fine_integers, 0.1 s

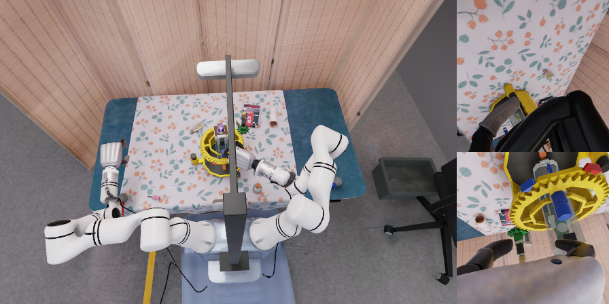R 356 -41 257, 71 6 -70, 10 98 18, 57, tips -10 90 130, -21 135 151, -26 82 95, -39 82 75, -57 86 66. L 382 439 259, 50 -44 -75, 86 10 51, 33, tips 16 92 117, 38 127 140, 39 81 90, 54 82 79, 65 87 60. Camera -183 14 1245, 48 -2 -88, -6 -100 -2
35631,-4122,25725,2003,23458,1642,5698,-1035,8966,13023,-2115,13541,15055,-2647,8212,9484,-3937,8233,7530,-5651,8632,6628,38210,43884,25894,17298,16913,653,3252,1632,9235,11729,3764,12724,14036,3893,8141,8990,5421,8223,7861,6507,8712,6029

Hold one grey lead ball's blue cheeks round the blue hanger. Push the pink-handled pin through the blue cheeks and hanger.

36193,-7258,26229,3478,23680,2199,6430,-1026,9008,12978,-2120,13467,15051,-2647,8212,9483,-3937,8233,7530,-5651,8632,6628,38206,43882,25886,17313,16910,649,3641,1603,9282,11650,3767,12639,14018,3892,8141,8987,5416,8222,7853,6506,8712,6027
